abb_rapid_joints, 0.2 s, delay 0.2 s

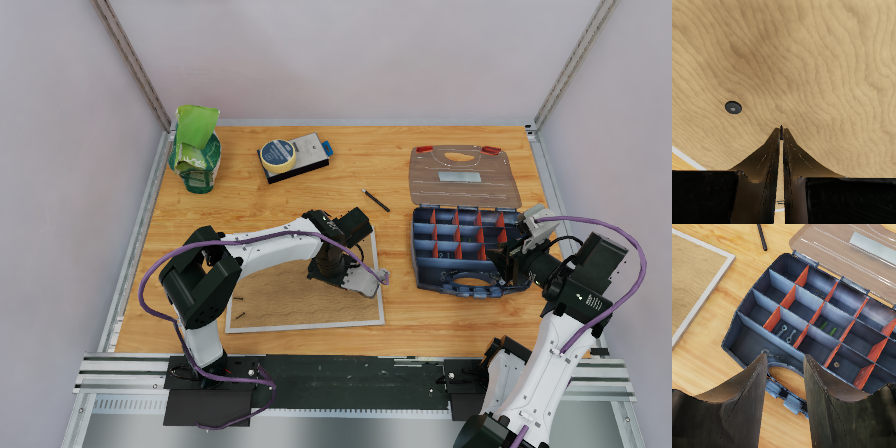R joints -36 38 43 -51 -57 -41, 208 -291 225, 79 47 -40, 51 -86 1, 30. L joints -52 104 71 -52 4 61, 216 65 59, -1 -10 -99, -92 39 -3, 2. Camera -155 14 969, 49 2 -87, 1 -100 -2
T_ROB_R: MoveAbsJ [-35.5,37.6,43.0,-50.8,-57.3,-41.0], vmax, fine, tool0;
T_ROB_R: g_MoveTo 29.6;
T_ROB_L: MoveAbsJ [-51.7,104.3,70.7,-52.3,3.8,61.3], vmax, fine, tool0;
T_ROB_L: g_MoveTo 1.6;

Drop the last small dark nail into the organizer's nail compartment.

T_ROB_R: g_MoveTo 29.8;
T_ROB_L: MoveAbsJ [-49.8,106.2,78.5,-45.1,9.2,51.0], vmax, fine, tool0;
T_ROB_L: g_MoveTo 0.0;
